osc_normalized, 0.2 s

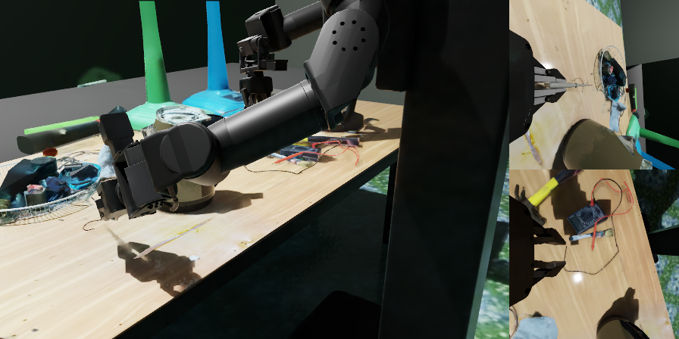R 333 -133 116, -16 13 -98, 34 94 7, 35. L 239 462 72, 78 -24 -59, -30 -95 -1, 12. Camera -443 951 436, 55 -76 -33, -81 -59 0

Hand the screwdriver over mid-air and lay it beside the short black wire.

[-0.035, -0.135, -0.154, -0.067, -0.089, 0.197, 0.33, -0.028, 0.045, -0.138, -0.013, -0.016, 0.051, 1.00]
